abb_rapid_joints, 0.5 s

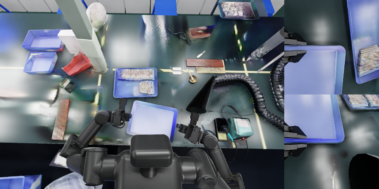R joints 38 -38 -15 -135 -102 51 -47, 251 -235 71, 39 28 -87, -18 -91 -37, 14. L joints -6 43 -24 -122 110 59 65, 319 131 72, 29 -28 -92, -20 -95 23, 13. Camera 64 26 1211, 35 1 -94, 2 -100 0
T_ROB_R: MoveAbsJ [37.6,-37.9,-15.4,-135.2,-102.4,51.5,-47.5], vmax, fine, tool0;
T_ROB_R: g_MoveTo 14.4;
T_ROB_L: MoveAbsJ [-5.7,42.8,-23.6,-122.4,109.6,58.7,64.9], vmax, fine, tool0;
T_ROB_L: g_MoveTo 13.3;

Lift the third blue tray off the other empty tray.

T_ROB_R: MoveAbsJ [35.9,-37.8,-13.7,-133.6,-101.1,51.3,-46.8], vmax, fine, tool0;
T_ROB_R: g_MoveTo 13.1;
T_ROB_L: MoveAbsJ [-6.5,41.7,-24.7,-121.2,107.7,58.9,64.8], vmax, fine, tool0;
T_ROB_L: g_MoveTo 12.8;
